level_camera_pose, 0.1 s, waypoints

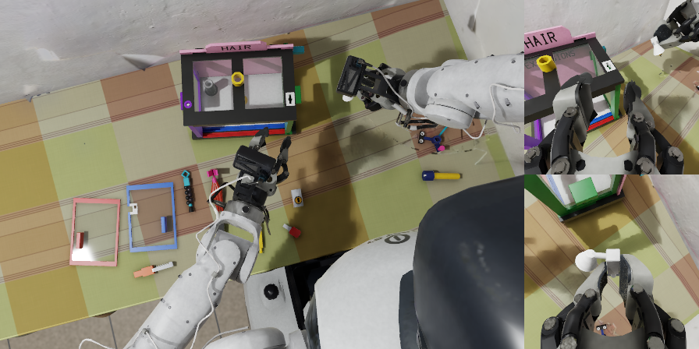R 191 996 270, -52 80 28, 32 -12 94, 13. L 20 945 152, 36 18 92, 93 0 -37, 33. Camera 1185, -1 100 8, 100 1 0
R548749318448580528532488594013 L505736288536518592593500463033

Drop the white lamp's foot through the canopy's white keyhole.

R534740316425563521515486598000 L505736288537518591593500463034
